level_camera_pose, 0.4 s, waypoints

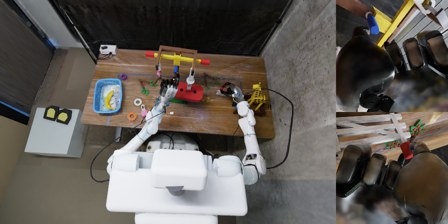R 404 1153 638, -59 70 39, -56 0 -83, 18, tips -25 -147 237, -25 -174 238, -7 -144 142, 13 -145 137, 32 -150 128. L 37 869 567, 17 0 99, 17 -99 -2, 42, tips -35 144 233, -37 197 234, -12 152 144, 5 158 133, 24 163 123. Camera 1254, 0 93 36, 100 0 0
R601788410441570539444500417018t500500500i500500500m500500500r500500500l500500500 L509717392517500599517401498042t500500500i500500500m500500500r500500500l500500500

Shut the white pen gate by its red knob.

R601788402441571540445501417000
